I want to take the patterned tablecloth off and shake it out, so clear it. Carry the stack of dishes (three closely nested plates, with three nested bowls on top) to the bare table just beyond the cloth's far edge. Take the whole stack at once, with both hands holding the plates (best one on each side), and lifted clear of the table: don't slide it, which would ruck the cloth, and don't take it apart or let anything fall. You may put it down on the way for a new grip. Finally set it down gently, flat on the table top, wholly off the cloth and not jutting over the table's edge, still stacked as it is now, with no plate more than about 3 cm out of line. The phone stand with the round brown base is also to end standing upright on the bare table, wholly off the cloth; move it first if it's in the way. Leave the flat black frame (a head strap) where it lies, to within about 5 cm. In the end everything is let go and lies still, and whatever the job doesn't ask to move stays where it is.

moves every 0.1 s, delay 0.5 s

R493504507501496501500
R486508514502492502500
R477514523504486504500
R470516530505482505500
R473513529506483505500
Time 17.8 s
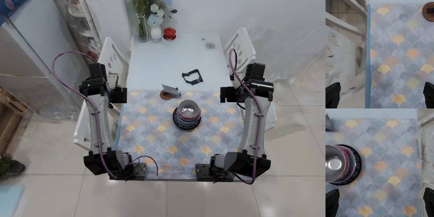C558 R576662370501585552600500498089 L441664371501588548600500499090

R471512532507482506500
R470511533508481506500
R471510530507482506500
R469512531507480507500
R467512532508479507500
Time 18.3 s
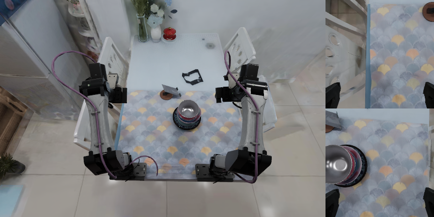C558 R570668377491585553599503511089 L441664371501588548600500499090

R470510528508481506500
R468511528508480507500
R467511530508478507500
R470509526507480507500
R468511527507479507500
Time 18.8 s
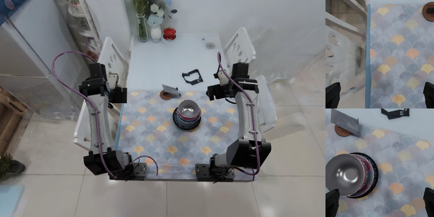C558 R561673387475580554595508531089 L441664371501588548600500499090

R466509528509478508500
R469505525509481507500
R467505527509480507500
R466503529510478508500
R469499527510480507500
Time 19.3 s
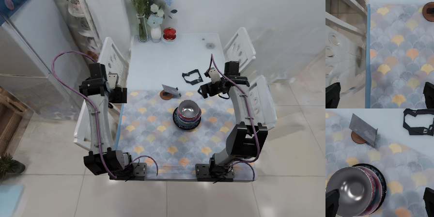C558 R552680397459576551585511551089 L441664371501588548600500499090

R468502527509479508500
R466504526509478508500
R469502524509480508500
R468507523508480508500
R467509523508479508500
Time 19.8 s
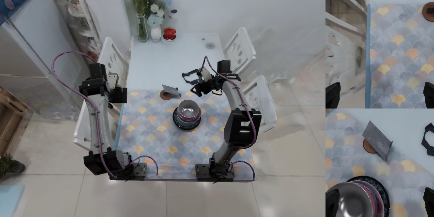C558 R542687407444570545571513569089 L441664371501588548600500499090

R469507522507480508500
R468513520507480508500
R468517517506479509500
R469518516505480509500
R471524513504480508500
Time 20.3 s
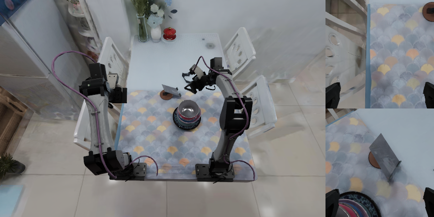C558 R533692417432563536554511584089 L441664371501588548600500499090

R473529508502481508500
R475529504502482508500
R478530500501484507500
R482527496500486507500
R485522495500488507500
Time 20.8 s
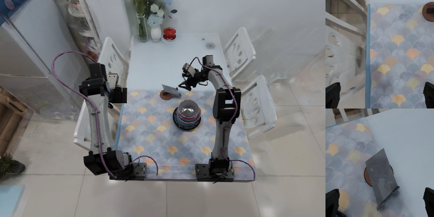C558 R524701428422557525534505594089 L441664371501588548600500499090

R488515495499491506500
R489512494499492506500
R489510495498493506500
R489510495498494506500
R490511494497494505500
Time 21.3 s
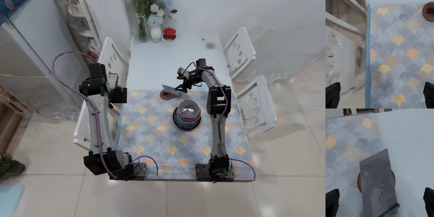C558 R518714432416553514518501598089 L441664371501588548600500499090

R490511493496494505500
R491510494497495505500
R491510493496495505500
R491510492496495505500
R492508492495496505500
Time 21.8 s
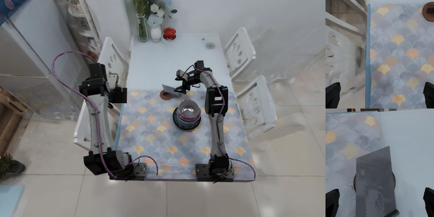C558 R516718433415551511513499599089 L441664371501588548600500499090

R493506492495497504500
R493503492495497504500
R493501492496497504500
R493501492495497504500
R493502492495497504500
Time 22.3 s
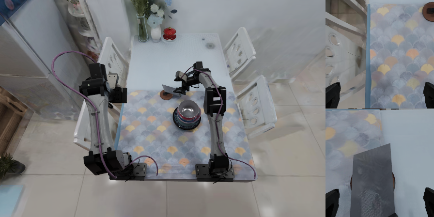C558 R515721434414550510509497600089 L441664371501588548600500499090

R494502492495498504500
R494503492495498504500
R494504492495498504500
R494504491494498504500
R494504491494498504500
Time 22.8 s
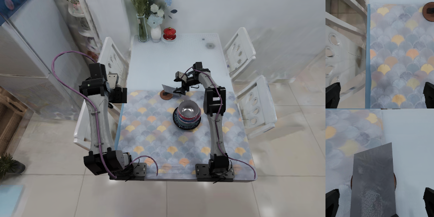C558 R515721434414551509509497600089 L441664371501588548600500499090

R494504491494498504500
R494504491494498504500
R494504491494498504500
R495504492495498504500
R496504494496499503500
R498502497498499502500
R500501498
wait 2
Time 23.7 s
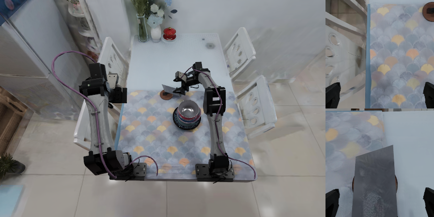C558 R514721432413549507508499600089 L441664371501588548600500499090

hold
hold
hold
hold
hold
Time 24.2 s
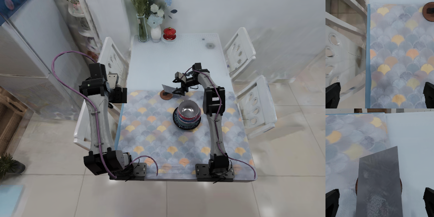C558 R513721432412547506507501600089 L441664371501588548600500499090

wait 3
R491505500500501500500
R484509500500502500500
R483509500
R481502503
R482495508504502499500
R486495508504502499500
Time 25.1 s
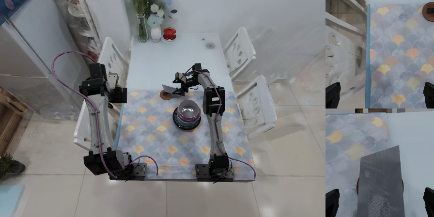C558 R513722431412547505507502600089 L441664371501588548600500499090

R489497507503503499500
R491499506502503498500
R492499506502503498500
R492498507503502498500
R492499507503502498500
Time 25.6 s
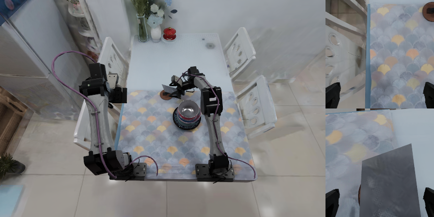C558 R507727430411546504506504600089 L441664371501588548600500499090

R492501506503502497500
R494501506502502497460
R497502506502502497460
R499502505502503497474
R500502505501503497486
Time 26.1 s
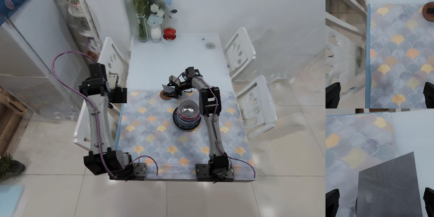C558 R503728430411545504507504600089 L441664371501588548600500499090

R500502505501503497486
R500503504501502497486
R500502504501502497490
R500502504501502497490
R500502504501502497490
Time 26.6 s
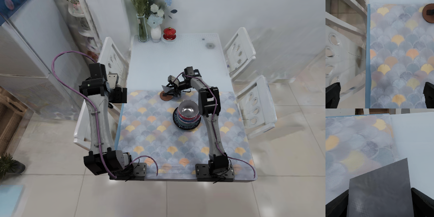C558 R502728431411545504507503600059 L441664371501588548600500499090

R500502504501502497490
R500502504501502497490
R500502504501502497490
R500502504501502497490
R501502503501502497490
R501502502501502497490
R502502502501501497490
R502502501501501497490
R502502501501501497490
R502502501501501497490
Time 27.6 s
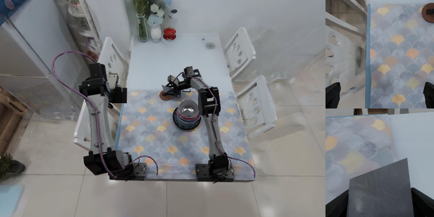C558 R501728431411545505507503600059 L441664371501588548600500499090

R502502501
R502502501
R502502501
R502502501
R502502501
R502501501
R502502501
R502502501
R502501501
R502501501
R502501501
R501501501
R500489503503501499490
R499476505505501500490
R499457505505501500490
R500439505506500501490
R508425507505503503490
R506427507506501506490
R511419508507503507490
R522430514506508508490
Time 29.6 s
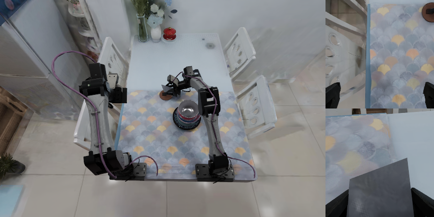C558 R501728432412548507509502600059 L441664371501588548600500499090

R535442518505513508490
R539452520505515508490
R541460524506516508490
R538463526508516507490
R532463524509514507490
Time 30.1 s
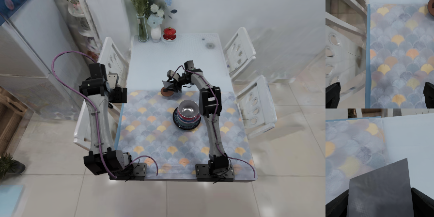C558 R504716434415552512514502599059 L441664371501588548600500499090

R532459525510515507490
R535456528511516507490
R533454527512515507490
R535454528512515506490
R537455528512516506490
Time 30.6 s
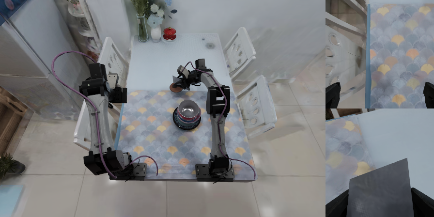C558 R521716440421554529538505592059 L441664371501588548600500499090

R533456525512514505490
R535456525512515505490
R537455527512516505490
R533454526513514504490
R536453527513515504490
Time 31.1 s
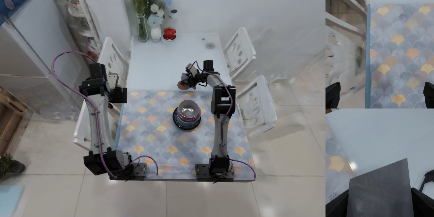C558 R535716448430554547559505581059 L441664371501588548600500499090

R538454527513516504490
R535456526513514503490
R537457527513515503490
R539459529512516503490
R537459530513515503490
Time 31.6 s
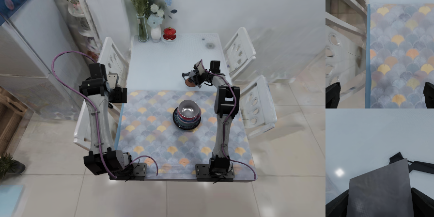C558 R549717455443555561576505565059 L441664371501588548600500499090

R540460532513515502490
R542466533512516502490
R540474531511515502490
R541478530510515502490
R543479530509516502490
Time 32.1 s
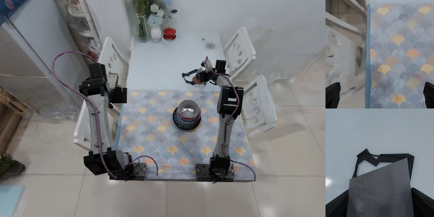C558 R564715460460556573589504546059 L441664371501588548600500499090

R539476529510514501490
R535486525509512501490
R531498521508511501490
R522499517508507502490
R514505514508503501490
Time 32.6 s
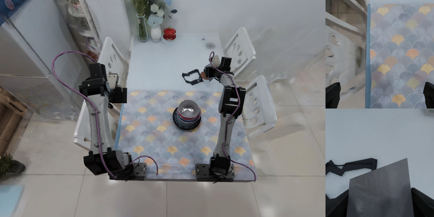C558 R579714469478554581597502525059 L441664371501588548600500499090

R508500514510500501490
R505490515512499500490
R504489515513498500490
R503491514512498501490
R502493512511497501490
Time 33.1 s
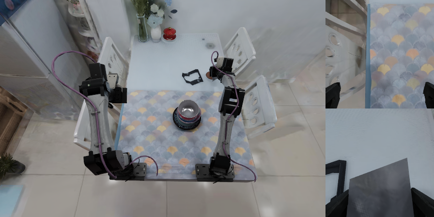C558 R589723472491558581600502510059 L441664371501588548600500499090

R501496510510497501490
R501499508508497501490
R501502507507497502490
R501505506507497502490
R500507505506497502490
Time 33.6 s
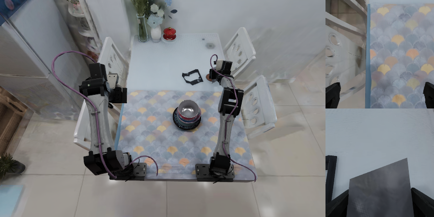C558 R590727474493555583600500509059 L441664371501588548600500499090

R500510504505497502490
R500511503503497502490
R500511502502497502490
R500511501502497502490
R500510500501497502490
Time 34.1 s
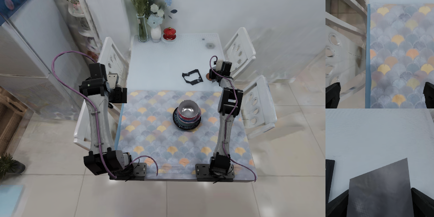C558 R590727476493551586600499508059 L441664371501588548600500499090

R500510500501497502490
R499511500501497502490
R499511500501497502490
R499511500501497502490
R499510500501497502490
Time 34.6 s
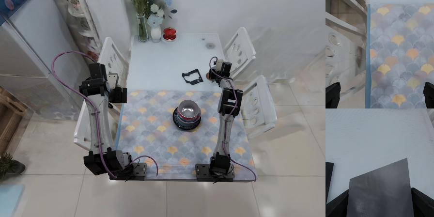C558 R590727477493550587600499508059 L441664371501588548600500499090

R499511500501496502490
R499510499500497502490
R499510498500497502490
R499510498499497502490
R499510498499497502490
R499510498499497502490
R499510498499497502490
R499510498499497502490
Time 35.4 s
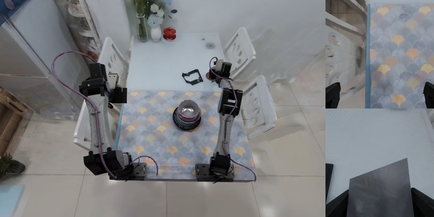C558 R590727477493548587600499508059 L441664371501588548600500499090

R499510498499497502490
R499510498499497502490
R499510498499498502490
R499509498
R499509498
R498509498
R498509497
R498509497
R498509497
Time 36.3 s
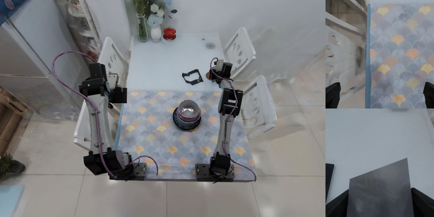C558 R591727477491547588599500510059 L441664371501588548600500499090

R499509497498500500531
R498509497498500500531
R499507498498500500521
R499497500
R500488503
R500485504503500499500
R500473500504500499500
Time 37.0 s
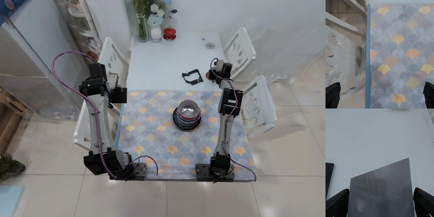C558 R590731476490549587599501510088 L441664371501588548600500499090

R501461497504500499500
R502446492504500499500
R503424492507500499500
R504420498509499498500
R504428504511499498500
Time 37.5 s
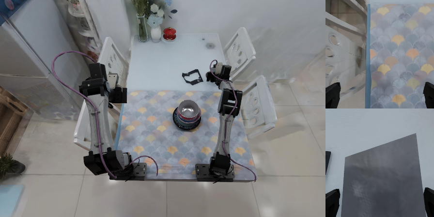C558 R590734475490552585599502510088 L441664371501588548600500499090

R502434502510499498500
R499440488506499501500
R496436476504499503500
R496428473505499505500
R499430486508499503490
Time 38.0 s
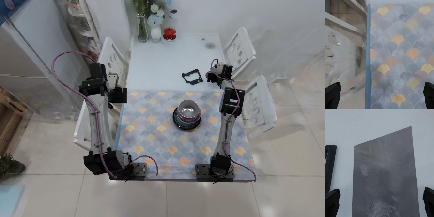C558 R591728471490554584599503510088 L441664371501588548600500499090

R496442482507499506490 L506505500500500497500
R492461472504499509495 L511511500500499495500
R488472461500499512500 L516515500500499493500
R491465475504500509500 L515508502502499493500
R492456479507500509493 L520508503504498490488
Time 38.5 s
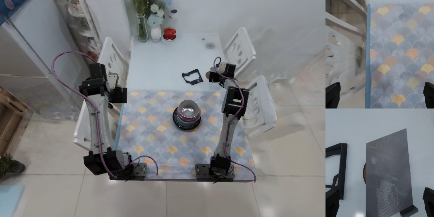C558 R590720462488557581599507510084 L441664371501588548600500499090

R491454476507500510493 L526513504505497487488
R489458467505500512500 L533521503504497484494
R493458478507500510500 L526513504505498487500
R492460479507499510493 L526512507505497486492
R491463476506499511493 L529513508506496485492
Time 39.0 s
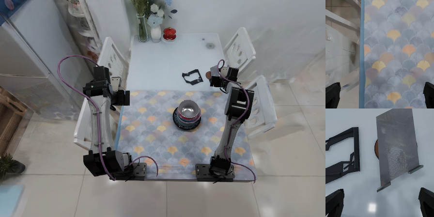C558 R587722448481562576598520508076 L444670371505589545600494500085

R488467467504499512500 L535520507505497483495
R491465477505499509500 L527512506505497486500
R491465477505499510493 L526510508506496485492
R490467474504499511493 L528511510506496484492
R488473464502499513500 L534518507505496482495
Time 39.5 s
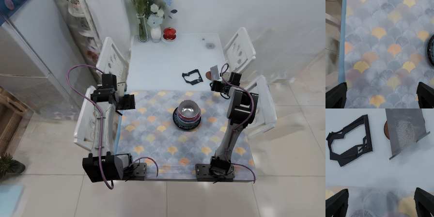C558 R583722434473563572594534504066 L454680370517588545598479503072

R490472474503499510500 L527511507505497485500
R489473474503499510493 L527509509506497484492
R488475471502498511493 L529509510507496483492
R487478462500498513500 L535515508506497481495
R490476473502498511500 L528508508505497485500
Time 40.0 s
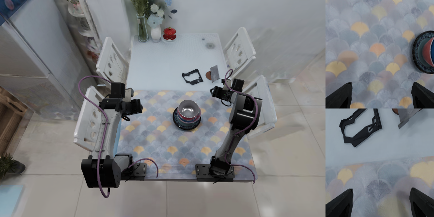C558 R580721420465563569588548501060 L465690369530584545593464506064

R489477472502498511493 L527506511506497484492
R487479469501498512493 L530506512507496483492
R485482460499498514500 L535515509505497481500
R488480471501498511500 L528507508505497484500
R488481471501498511493 L527505512506496483492
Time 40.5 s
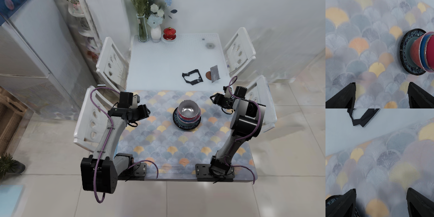C558 R577721406457562566580560496053 L475701368542578546586449510056

R487482468501498511493 L530506513507496482492
R485485459499498513500 L536515510505497481495
R488484470501498510500 L528508509505498484500
R486485470502497510494 L528503513507497484493
R485487467502496511494 L530502516509496483494
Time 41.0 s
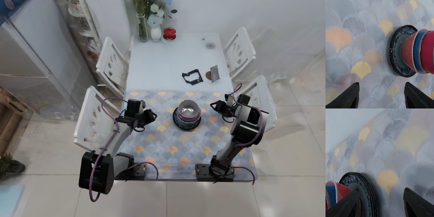C558 R574721394449559562571570492043 L484708369551570549576436512045

R485488464501497511500 L532507513508497483500
R483494472502497509500 L527509514507496486500
R481498481503496507500 L523501519509496488500
R482500488504496505500 L521495521511496489500
R488496496506497503500 L515491518510497491500
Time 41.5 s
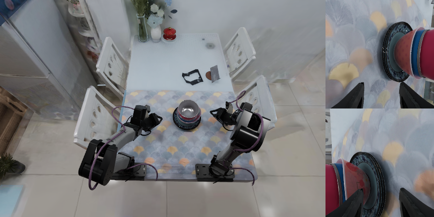C558 R570722379441555559560579485035 L495719368561562549564425515035

R492497503507498502500 L511492514509497494500
R492498506507498501500 L509493513508498495500
R492499507506498501500 L508498510506498497500
R492498508506498501500 L507500509505498497500
R494496509506499500500 L507498508505499497500
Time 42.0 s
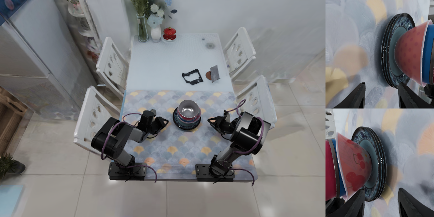C558 R565726370436553556552583481035 L503728370566557550557419517035

R494496508506499500500 L507498509505499497500
R494496508505499500500 L507498508504499498500
R495496507505499500500 L507497508504499498500
R496495506505499500500 L506494508504499498500
R497493505505499500500 L505492509505499497500
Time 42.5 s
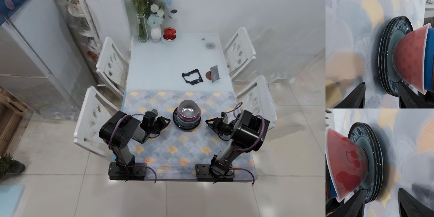C558 R563730370435551556551584482035 L505730372566554553555418515035

R498491505504499500500 L504491509505499497500
R498491504504499500500 L504491508504499498500
R497491503504499500500 L504492507504499498500
R497491503504499500500 L503492507503499498500
R497491503504499500500 L504492507503499498500
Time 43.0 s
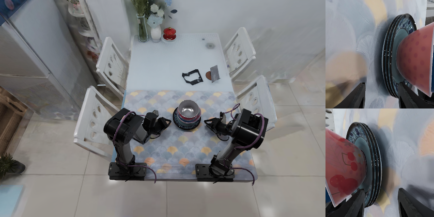C558 R562731371435551557551584483035 L506732372566553552555418515035

R498491503504498500500 L504492507504499498500
R498491503504498500500 L503492507504499498500
R498491503504498500500 L504492506504500498500
R498491503504498500500 L504493506503500498500
R498491504504498500500 L503493506503500498500
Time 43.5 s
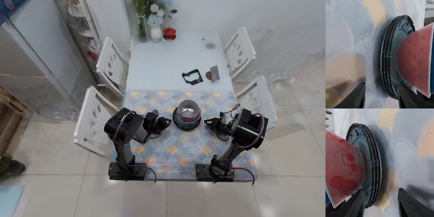C558 R562731372435551557551584483035 L506732372566553553554417514035

R498490504504498500500 L503493506503499499500
R498491503504498500500 L503493506503499499500
R498491503504498500500 L503493506503499499500
R498491504504498500500 L503493506503500498500
R498491504504498500500 L503493506503500498500
R498491504504498500500 L503494505503500498500
R498491504504498500500 L502494505503499499500
R498491504504498500500 L502494505503499499500
R498491504504499500500 L502495505
R500492503504499499500 L503494504
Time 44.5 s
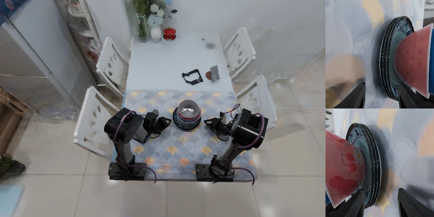C558 R562732372435551557551584483034 L506732373567552553554417514035

R501493503503500499500 L503494504
R501495503 L503494504
R501495502 L502494504
R501496502 L502494504
R497502505 L507501506
R493509507 L511508508
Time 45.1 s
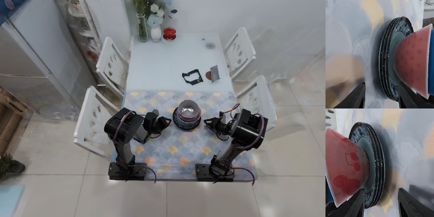C558 R561730372434549557551585485034 L506732373566552554554417514035

R489515509 L514515510
R488521509 L514516511
R489516511 L515507514504499498500
R492510515501503498500 L516500515504499497500
R497505513502504497500 L510501509
R499504511501505497500 L508501508
